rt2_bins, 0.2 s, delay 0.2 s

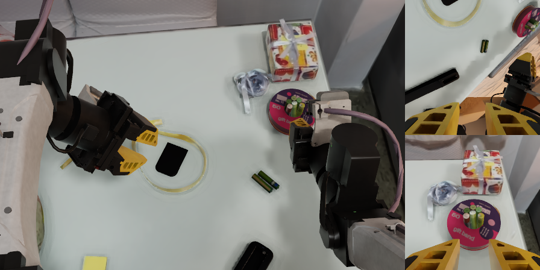R 421 -183 101, 90 0 -44, 1 -100 0, 24. L 352 88 199, 2 -61 -79, 62 -61 49, 22. Camera 60 32 786, 46 -4 -89, -9 -100 0

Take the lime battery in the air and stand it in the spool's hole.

0 126 128 129 128 128 128 189 128 128 128 128 128 128 197
